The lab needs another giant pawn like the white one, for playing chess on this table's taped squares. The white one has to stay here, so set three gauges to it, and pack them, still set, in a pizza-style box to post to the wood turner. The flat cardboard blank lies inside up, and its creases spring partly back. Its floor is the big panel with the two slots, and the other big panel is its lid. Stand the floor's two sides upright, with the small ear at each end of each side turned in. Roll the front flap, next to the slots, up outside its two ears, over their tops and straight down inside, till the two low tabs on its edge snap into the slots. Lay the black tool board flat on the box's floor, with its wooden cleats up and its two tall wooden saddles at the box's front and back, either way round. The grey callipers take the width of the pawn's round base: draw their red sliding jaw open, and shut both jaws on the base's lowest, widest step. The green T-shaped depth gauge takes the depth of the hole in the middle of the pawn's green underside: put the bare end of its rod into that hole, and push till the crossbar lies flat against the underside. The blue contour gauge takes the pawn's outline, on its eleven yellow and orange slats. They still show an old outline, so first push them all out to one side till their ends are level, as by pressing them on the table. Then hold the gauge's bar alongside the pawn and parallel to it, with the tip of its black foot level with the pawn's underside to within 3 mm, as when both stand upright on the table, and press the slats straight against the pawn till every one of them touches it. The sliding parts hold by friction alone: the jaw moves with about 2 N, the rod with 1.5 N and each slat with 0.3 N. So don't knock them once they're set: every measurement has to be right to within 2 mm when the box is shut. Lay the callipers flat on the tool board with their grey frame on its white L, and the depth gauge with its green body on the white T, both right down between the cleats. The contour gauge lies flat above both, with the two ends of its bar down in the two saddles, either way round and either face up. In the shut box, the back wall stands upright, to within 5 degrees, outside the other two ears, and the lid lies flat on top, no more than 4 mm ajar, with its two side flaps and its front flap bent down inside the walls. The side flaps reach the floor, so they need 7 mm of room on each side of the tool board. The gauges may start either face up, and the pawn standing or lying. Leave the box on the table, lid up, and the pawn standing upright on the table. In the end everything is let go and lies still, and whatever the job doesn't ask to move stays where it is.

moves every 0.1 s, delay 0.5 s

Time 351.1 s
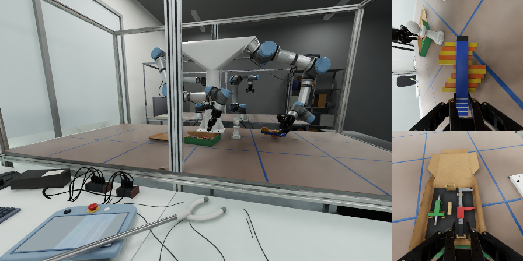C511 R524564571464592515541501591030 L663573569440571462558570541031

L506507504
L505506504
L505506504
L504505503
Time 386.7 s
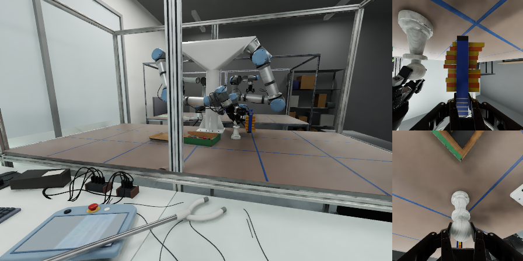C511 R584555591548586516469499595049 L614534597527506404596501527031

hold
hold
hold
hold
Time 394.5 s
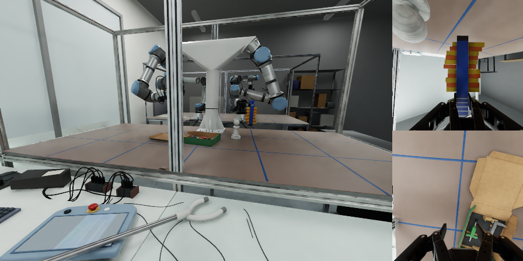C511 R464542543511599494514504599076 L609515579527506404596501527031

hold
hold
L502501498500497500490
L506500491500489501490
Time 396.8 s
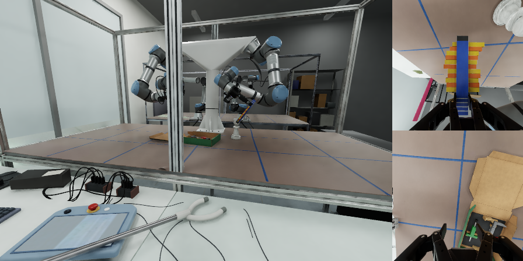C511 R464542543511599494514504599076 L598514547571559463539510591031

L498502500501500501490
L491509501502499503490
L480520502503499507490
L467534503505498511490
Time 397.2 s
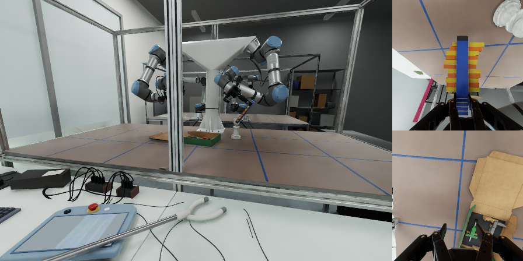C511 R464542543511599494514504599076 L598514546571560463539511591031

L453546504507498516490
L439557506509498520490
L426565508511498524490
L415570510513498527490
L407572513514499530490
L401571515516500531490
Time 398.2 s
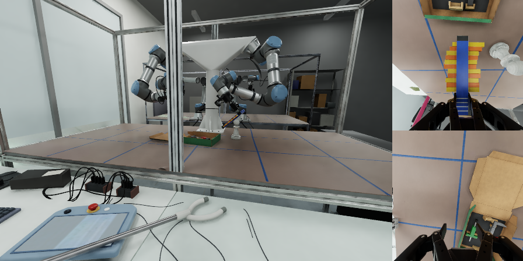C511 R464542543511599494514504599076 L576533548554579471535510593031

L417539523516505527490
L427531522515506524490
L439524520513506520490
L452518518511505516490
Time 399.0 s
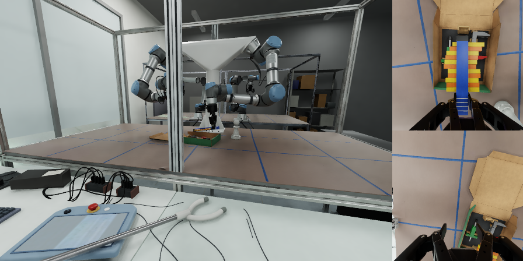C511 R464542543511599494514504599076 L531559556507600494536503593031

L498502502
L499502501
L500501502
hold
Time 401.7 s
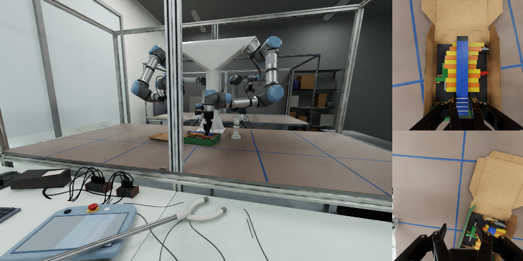C511 R464542543511599494514504599076 L522571561496600504540498592031

L500504499
L500504499
L500504499
L500504499
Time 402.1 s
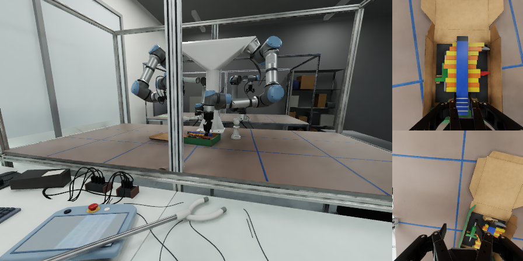C511 R464542543511599494514504599076 L522572561496600504540498592031

L500503499
L500502500
hold
hold
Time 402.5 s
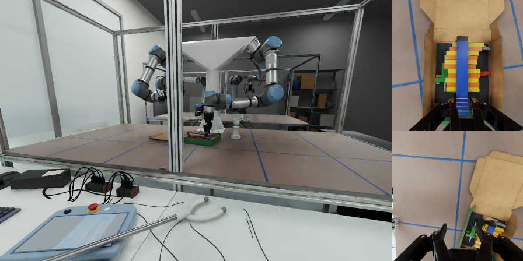C511 R464542543511599494514504599076 L522573561496600504540498592031

hold
L500501499
L500501498499500501490
L500502498
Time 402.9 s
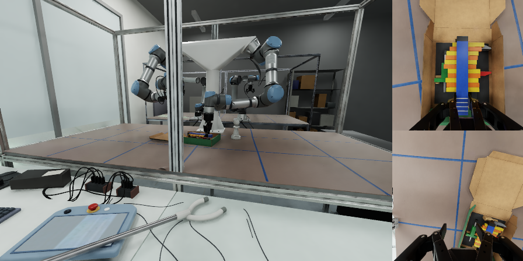C511 R464542543511599494514504599076 L521574561495600504540499592031

L500502497
L501503498
L501503498
L501503499
L501503499
L501504500
L501504500
L501504500
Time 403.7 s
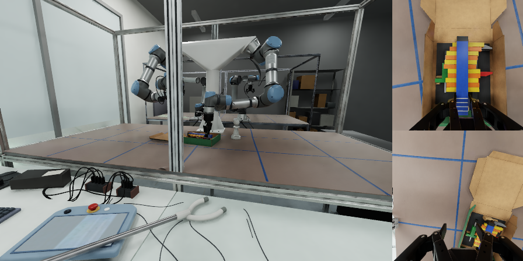C511 R464542543511599494514504599076 L521574560495600503540500592031

L501504500
L501504500
L501504500
L501504500
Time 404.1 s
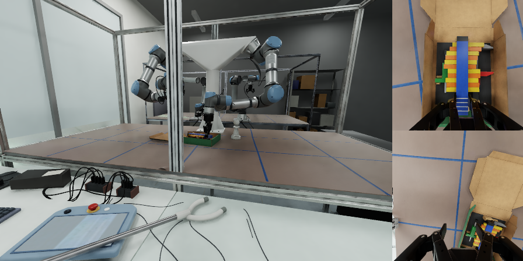C511 R464542543511599494514504599076 L521575560495600503540500592031

L501504500
L501504500
L501504500
L501504500
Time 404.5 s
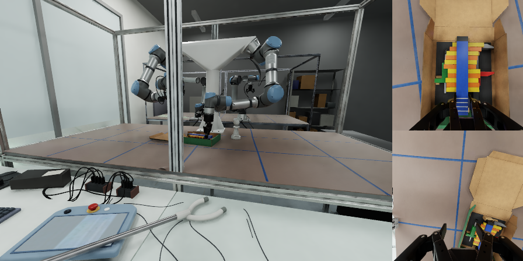C511 R464542543511599494514504599076 L521576560495600503540500592031

L500504500
L500504500
L500503500
L500503500
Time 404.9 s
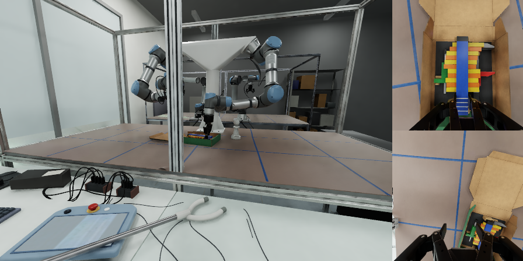C511 R464542543511599494514504599076 L521577560495600503540500592031

L500500500
hold
L501499500
L501498500
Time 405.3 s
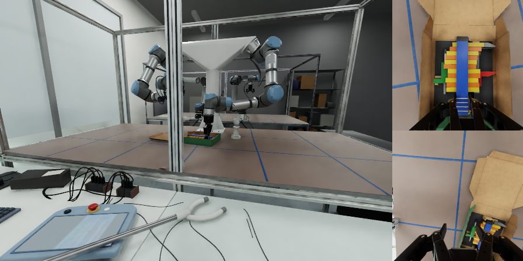C511 R464542543511599494514504599076 L521578560494600503540500592031

hold
L501499500500500500514
L500499500500500500514
L500499500500500500514
L500499500500500500514
L501500500500500500509
hold
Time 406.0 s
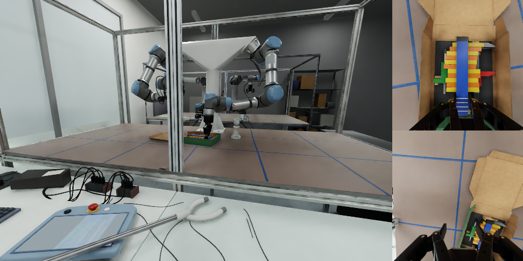C511 R464542543511599494514504599076 L521577560495600503540500592031

hold
hold
hold
hold
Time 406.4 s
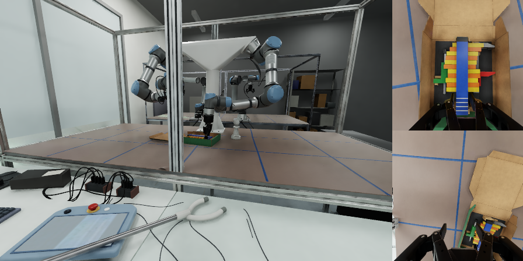C511 R464542543511599494514504599076 L521577560494600503540500592045

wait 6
L500487499
L500475499
L500463500
L500455500
L500464500
L500474500
L500485501
L499492501
L499495501
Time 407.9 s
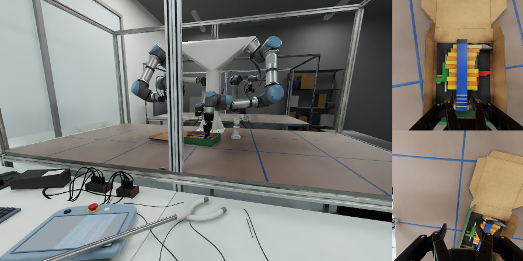C511 R464542543511599494514504599076 L521572560494600502540500592045

L499497501
L499498500
hold
hold
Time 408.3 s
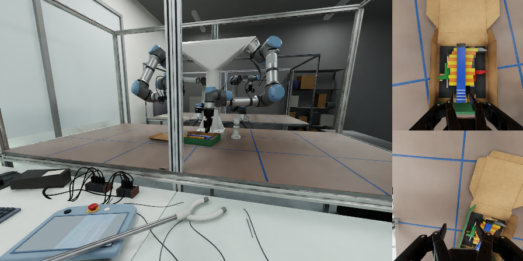C511 R464542543511599494514504599076 L522566560495600502540500592045

hold
hold
hold
R500501500500499500500
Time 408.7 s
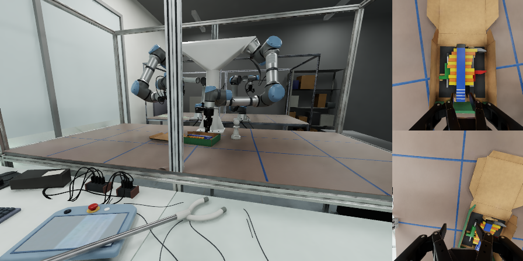C511 R464542543511599494514504599076 L522565560495600503540500592045

R500502500500496500500
R500505501500492500500
R500509502500486501500
R499514503501481501500
R499518504502475502500
R500522506502470502500
R501524507502466502500
R501525508503462501500
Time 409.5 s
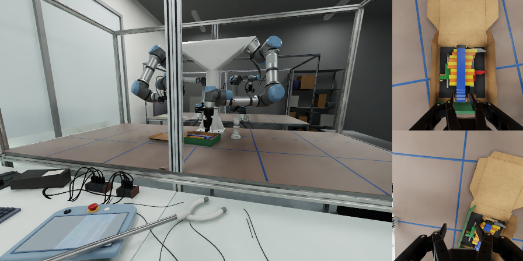C511 R464543543512599495511504599076 L521565560494600503540500592045

R500527508503460501500
R500528509503458500500
R500528509504457500500
R500528510504457499500
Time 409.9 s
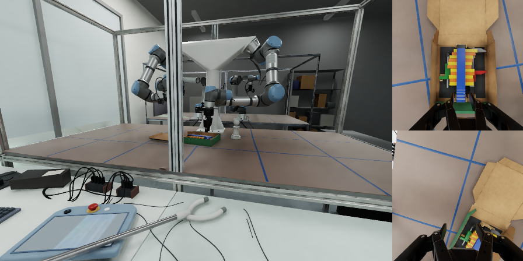C511 R463546544511599498492503600076 L521565560494600503540500592045

R500527510504457499500
R500526510504459498500
R500525510503461497500
R500523510503464497500
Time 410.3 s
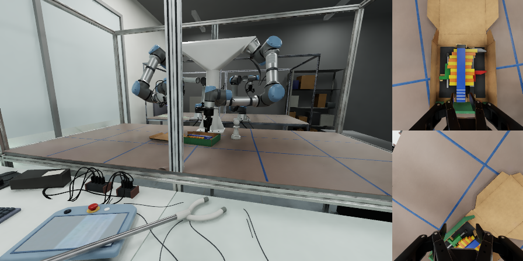C511 R462553546510599503460501592076 L521565560494600503540500592045

R500521509503468497500
R501518508503472497500
R501515506502477497500
R501511505502484498500
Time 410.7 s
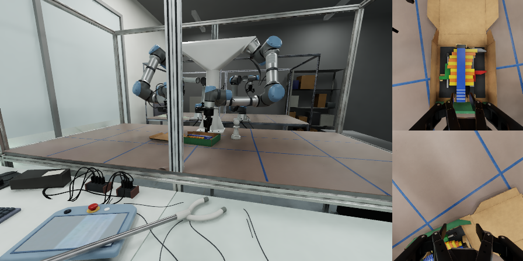C511 R462559548508599509431499572076 L521565560494600503540500592045

R502507504501490499500
R502504503501494499500
R502502502501497500500
R502502501
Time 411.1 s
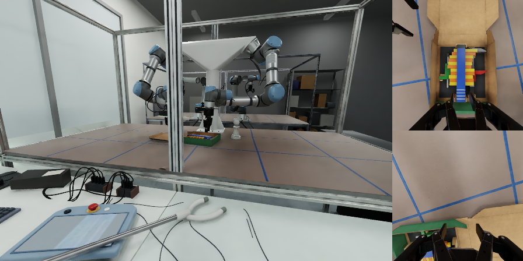C511 R461564550507599514414499551076 L521565560494600503540500592045

R502501501
R502501501
R502501501
hold
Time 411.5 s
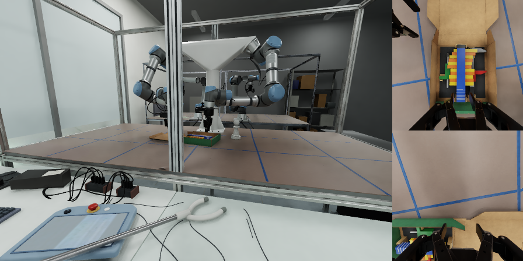C511 R461566550507599516409500541076 L521565560494600503540500592045

hold
hold
hold
hold
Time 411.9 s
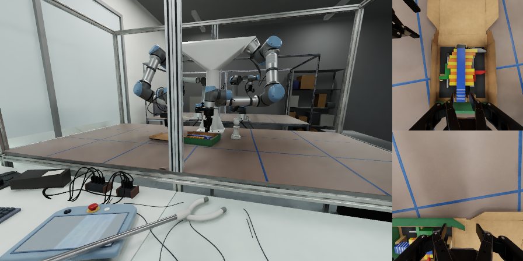C511 R461566551507598516408499540076 L521565560494600503540500592045

L498499503500503501500
L491496511499510503500
L482492522498520505500
L473487535496531508500
L465482545494541511500
L459477553492548513500
L458473557491551514500
L460472557491549514500
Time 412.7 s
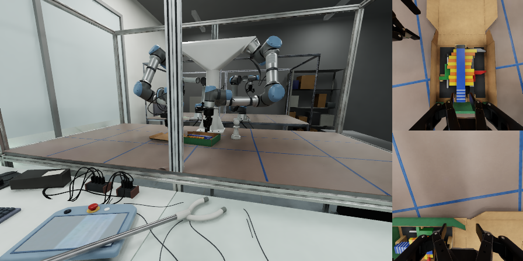C511 R462566551507598517408499540076 L521564560494600502542500591045

L465474551491543513500
L473479540493533510500
L482485527495522507500
L489491517497513504500
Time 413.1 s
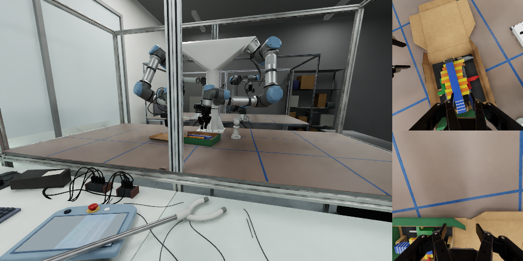C511 R462566551507598516408499540076 L513561570486599501567508573045

L494495509499507502500
L496497505499504501500
L498498503
L498498502
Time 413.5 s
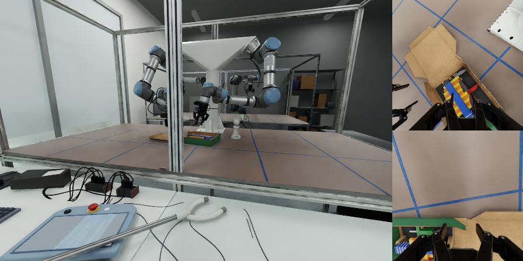C511 R462566551507598516408499540076 L505555582476597501587521544045

L498499502
L499499501
hold
hold
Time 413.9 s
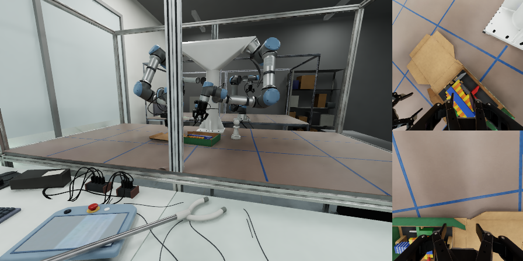C511 R462566551507598516408499540076 L503553584474597501590524536045

hold
L498502502500502501500
L493507510498508503500
L485514522495517506500
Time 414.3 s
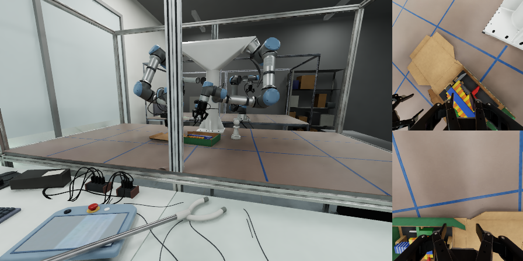C511 R462566551507598516408499540076 L502553585474597501591524535045

L477522536492528509500
L472528548489536512500
L469532558487542515500
L469532563485544516500
L472530564485542516500
L477525558486537515500
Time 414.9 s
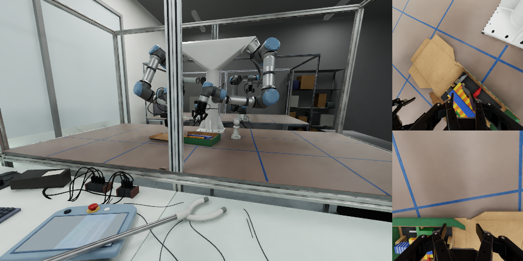C511 R461566551507598516408499540076 L500554587471596501592527529045

L484519546489528512500
L490513530492518508500
L495509517495510504500
L499506509498505502500
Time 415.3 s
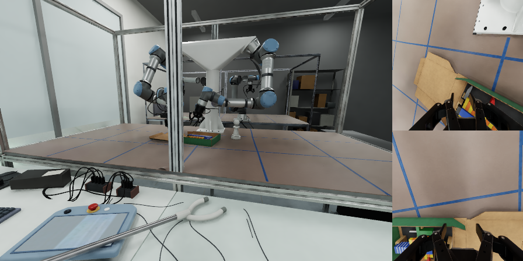C511 R461566551507598516408499540076 L492560600461592502592539495045

L501504504
L501503501
L502503500
L502503500
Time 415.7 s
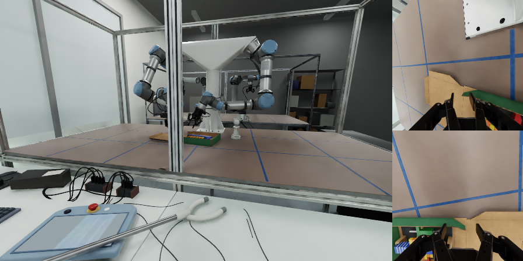C511 R461566551507598516408499540076 L487565612452588505582546468045

L502502500
hold
hold
hold
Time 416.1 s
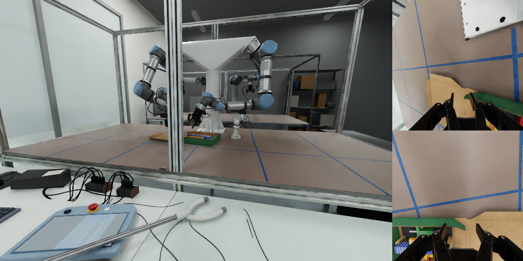C511 R461566551507598516408499540076 L487565613451587505581547465045

hold
hold
R500502500500500500460 L499502499499500500460
R500505501499500500460 L499505499499500500460
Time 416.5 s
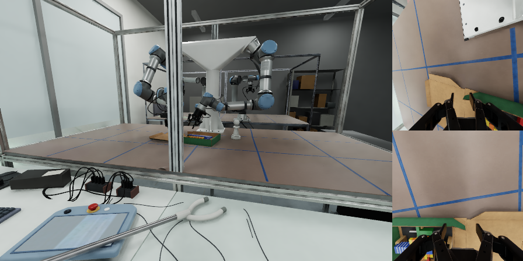C511 R461566551507598516408499540076 L487566613451587505581547464045

R500508501499500500460 L499508499499500500460
R499510502 L499510499
R499513503500500500460 L498511499500500500470
R499513503500500500460 L498511499500500500484
R499514503500500500464 L497511499500500500495
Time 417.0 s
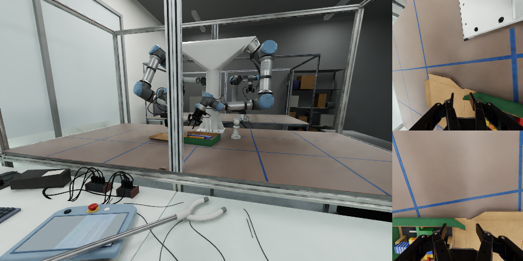C511 R462566551507598516408499540076 L487566613452587505581547465045

R499514503500500500464 L497511500500500501495
R500516504500500500471 L497512499
R501518505500500500484 L497514498
R501519505 L497516497
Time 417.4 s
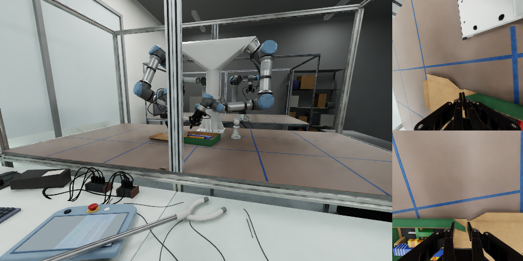C511 R461568551507599515409500540035 L487569613452588504581546464004

R502520505 L497517497
R501516504 L497513498
R503512507501500499500 L496509494
R505508510 L496505491499500500500
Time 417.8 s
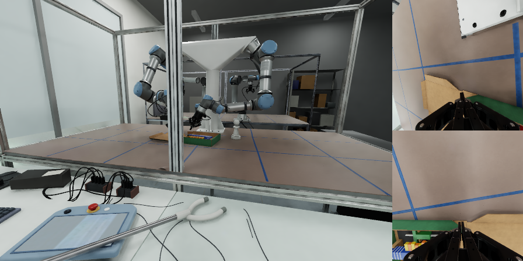C511 R461571551507599515409500540002 L487572613452587505581547464000

R506506510 L496502490
R507504511502500499500 L495500488
R508502511 L495499487498499501500
R508502511 L495499488
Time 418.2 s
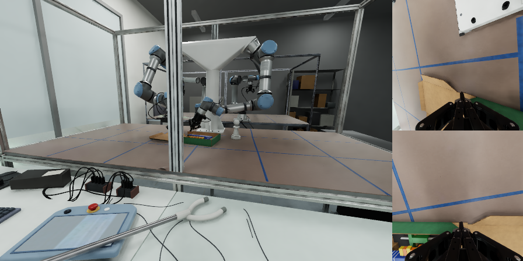C511 R461575552507599515409500540000 L487576612451587505581547464000

R506501510 L496498489
R506501510502500500500 L496498490
R506501509 L496498490
R506501509 L496498490
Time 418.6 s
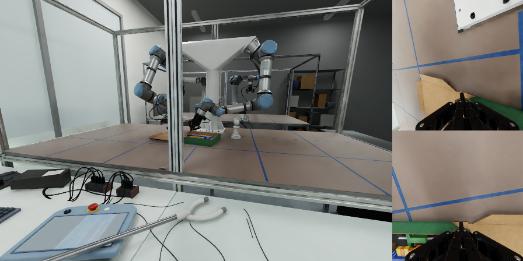C511 R462576554508598516409501541000 L486577610452587504581546464000

R506501509502500499500 L496499490
R505501508 L496499491499500501500
R505501507 L497499492
R506501506 L498498492
